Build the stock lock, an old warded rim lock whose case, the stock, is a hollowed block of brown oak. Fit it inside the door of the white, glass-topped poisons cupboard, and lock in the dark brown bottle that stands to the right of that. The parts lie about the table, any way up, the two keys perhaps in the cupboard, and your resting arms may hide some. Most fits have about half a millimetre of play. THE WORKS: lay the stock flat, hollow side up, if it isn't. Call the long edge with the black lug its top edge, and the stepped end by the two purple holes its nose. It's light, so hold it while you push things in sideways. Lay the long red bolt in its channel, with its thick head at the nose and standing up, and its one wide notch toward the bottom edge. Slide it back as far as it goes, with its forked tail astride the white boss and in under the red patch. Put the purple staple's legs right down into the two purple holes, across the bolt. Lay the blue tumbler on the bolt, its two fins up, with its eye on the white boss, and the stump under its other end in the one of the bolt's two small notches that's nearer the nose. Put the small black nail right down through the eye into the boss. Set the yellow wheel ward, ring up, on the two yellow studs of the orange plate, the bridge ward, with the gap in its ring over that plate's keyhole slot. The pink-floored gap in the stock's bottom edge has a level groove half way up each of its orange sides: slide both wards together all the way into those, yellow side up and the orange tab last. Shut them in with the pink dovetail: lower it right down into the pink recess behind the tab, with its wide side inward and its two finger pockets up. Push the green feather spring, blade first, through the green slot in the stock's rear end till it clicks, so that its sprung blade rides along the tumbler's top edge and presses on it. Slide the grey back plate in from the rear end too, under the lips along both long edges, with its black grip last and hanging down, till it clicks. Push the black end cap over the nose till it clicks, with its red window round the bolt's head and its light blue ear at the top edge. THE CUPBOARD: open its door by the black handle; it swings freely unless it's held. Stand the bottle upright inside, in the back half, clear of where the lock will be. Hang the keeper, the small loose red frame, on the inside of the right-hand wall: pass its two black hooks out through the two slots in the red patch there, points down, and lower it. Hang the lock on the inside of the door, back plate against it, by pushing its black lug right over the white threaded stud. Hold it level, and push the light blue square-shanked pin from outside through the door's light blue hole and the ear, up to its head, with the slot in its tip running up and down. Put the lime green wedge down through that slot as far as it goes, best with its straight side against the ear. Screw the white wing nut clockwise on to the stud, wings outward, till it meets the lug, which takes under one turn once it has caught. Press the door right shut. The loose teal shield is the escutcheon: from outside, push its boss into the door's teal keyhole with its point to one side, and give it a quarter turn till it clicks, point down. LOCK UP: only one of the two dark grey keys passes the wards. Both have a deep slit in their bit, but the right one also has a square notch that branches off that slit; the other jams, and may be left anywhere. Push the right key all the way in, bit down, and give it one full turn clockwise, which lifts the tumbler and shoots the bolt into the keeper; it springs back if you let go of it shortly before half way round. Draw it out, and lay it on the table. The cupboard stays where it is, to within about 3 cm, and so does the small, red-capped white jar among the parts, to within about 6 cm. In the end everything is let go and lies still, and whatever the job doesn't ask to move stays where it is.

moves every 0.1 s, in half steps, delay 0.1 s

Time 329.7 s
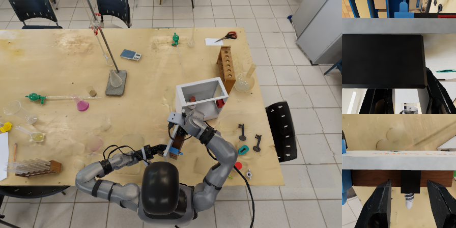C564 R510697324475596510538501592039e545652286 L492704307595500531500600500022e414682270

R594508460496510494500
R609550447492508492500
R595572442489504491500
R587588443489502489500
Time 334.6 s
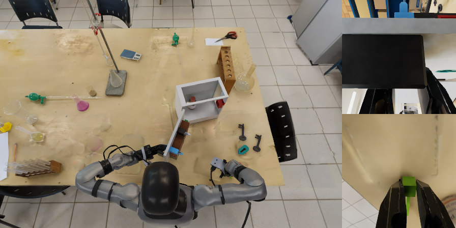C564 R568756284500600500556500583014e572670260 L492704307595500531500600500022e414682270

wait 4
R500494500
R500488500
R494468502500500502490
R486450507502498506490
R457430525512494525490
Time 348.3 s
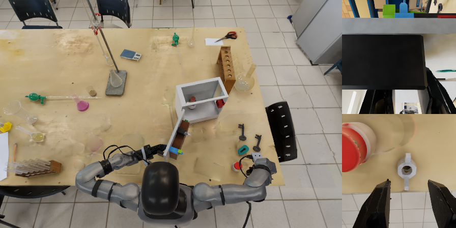C564 R601746281500600500600500494041e572672261 L492704308595500531500600500022e414682270

R500536502
R502534504
R502530506
R504526504
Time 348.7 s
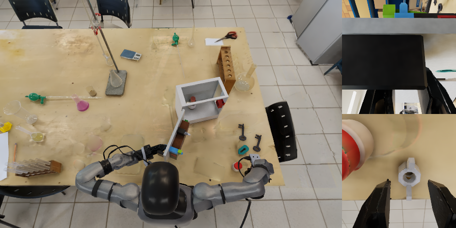C564 R601752281499600499600500495041e573675263 L492704308595500531500600500022e414682270

R504520504
R504514502
R504506502
R504502500
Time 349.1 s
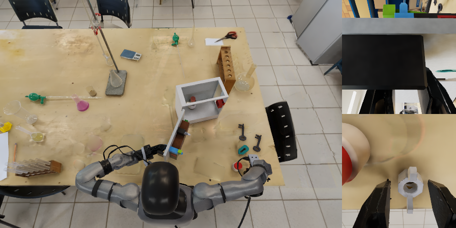C564 R601755281499600500600501495041e573677265 L492704308595500531500600500022e414682270

hold
hold
hold
R502500498500502498473
R502500500500502498473
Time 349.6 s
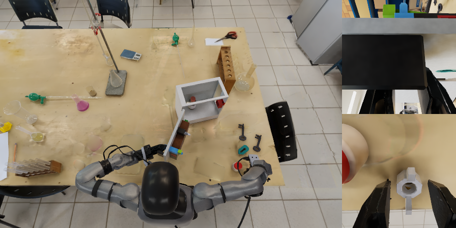C564 R602755281500600500600500494035e573677265 L492704308595500531500600500022e414682270

R500500500500500498484
R498500500500500500489
R498500500500500500489
R498500500500500500489
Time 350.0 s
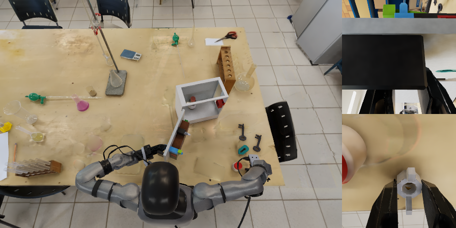C564 R602755281501600500600499494025e573677265 L492704308595500531500600500022e414682270

hold
hold
hold
hold
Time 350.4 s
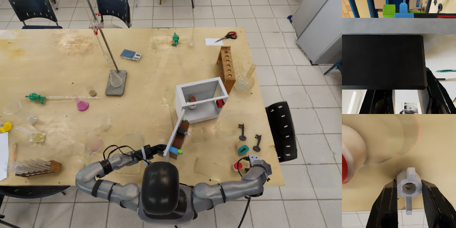C564 R602755281501600500600499494025e573677265 L492704308595500531500600500022e414682270

R500494500
R500488500
R502468502500496498490
R506450502500492496490
R509446519503472482490
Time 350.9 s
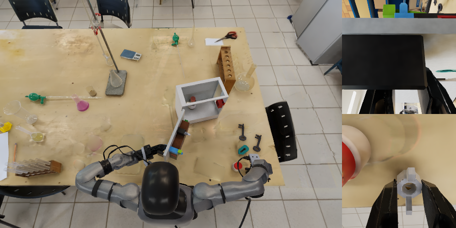C564 R602752282501600501600499495025e572675263 L492704308595500531500600500022e414682270

R516450533504452466490
R514470525504462472490
R507486516501478484490
R503496510502492496490
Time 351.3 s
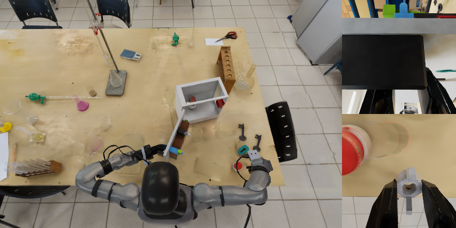C564 R603744285514599504598485513025e572670258 L492704308595500531500600500022e414682270

R503496510
R503496510
R502498508
R502498506
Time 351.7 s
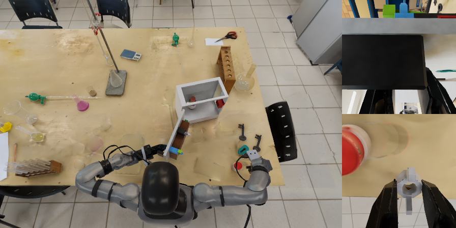C564 R604744285515599505598484515025e572670258 L492704308595500531500600500022e414682270

R502498504
hold
hold
hold
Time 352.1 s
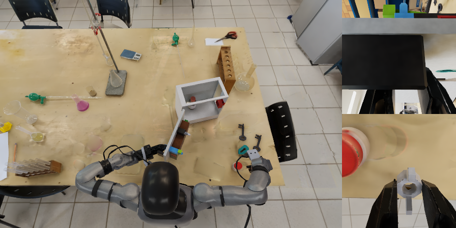C564 R604744286516599506597484516025e572670258 L492704308595500531500600500022e414682270

hold
R500500500498500498490e500500502
R506500498498498494490e500500502
R514498497495494490490e500500502
R524496497493490484490e500500502
R534494494491486477490e500502502
R544490495490484471490e500502502
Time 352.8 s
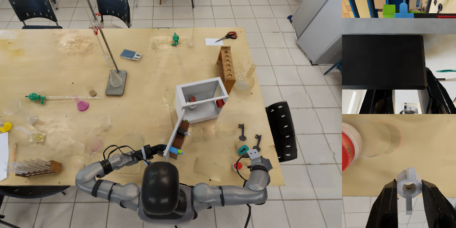C564 R607743285522598504596478520025e572670258 L492704308595500531500600500022e414682270

R550484497488480465490e500502502
R556478505488476461490e500502504
R559470512487470457490e500502504
R563462518487468453490e500502504
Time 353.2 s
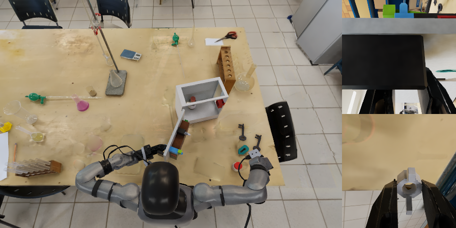C564 R616741285541591501586461533025e572671259 L492704307595500531500600500022e414682270

R564454526489464449490e500502504
R562446538489460445490e500504506
R557438551490454440490e500504506
R548432563490450438490e500504506
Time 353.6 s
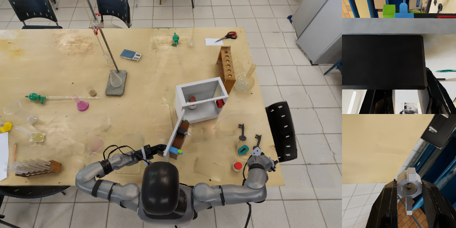C564 R627733290566575507561441552025e572671260 L492704307595500531500600500022e414682270

R537424576492448436490e500504506
R523418589494444436490e500506508
R506414602498438436490e500504506
R487412611500434438490e500504506
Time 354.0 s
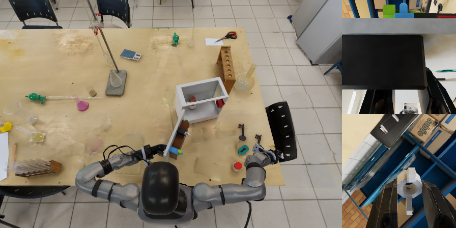C564 R633721303583548528518429568025e572672261 L492704307595500531500600500022e414682270

R463414614502432438490e500504506
R441414616504428438490e500504506
R417420617504424440490e500506506
R396426610506422442490e500506506
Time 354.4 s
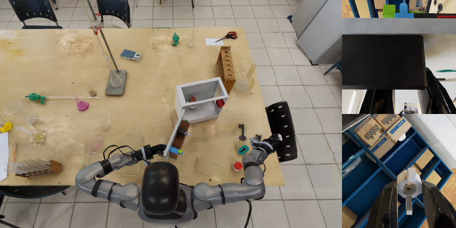C564 R627707322577518562464432564025e572673262 L492704307595500531500600500022e414682270

R376434602509422445490e500506506
R359440591511420447490e500506506
R344450574511418449490e500506506
R333460558511416453490e500506506
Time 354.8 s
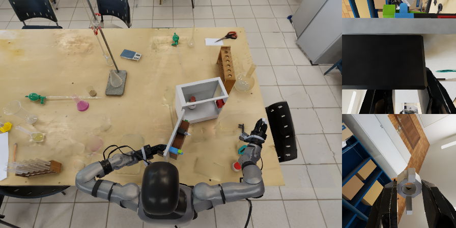C564 R607697339542495591421449534025e572674263 L492704307595500531500600500022e414682270

R326470539511416457490e500504506
R325480521512418459490e500506506
R328488500512420461490e500504504
R333494484512422465490e500504504
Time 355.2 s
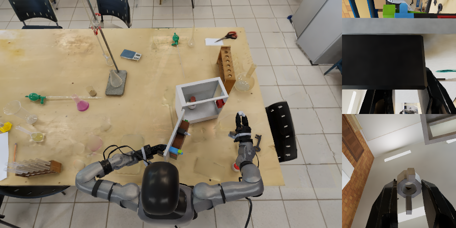C564 R578694345492486599405472488025e572675264 L492704307595500531500600500022e414682270

R340498470512424469490e500504504
R353506455510426471490e500504504
R367510446508430473490e500504502
R380512439509434477490e500502502
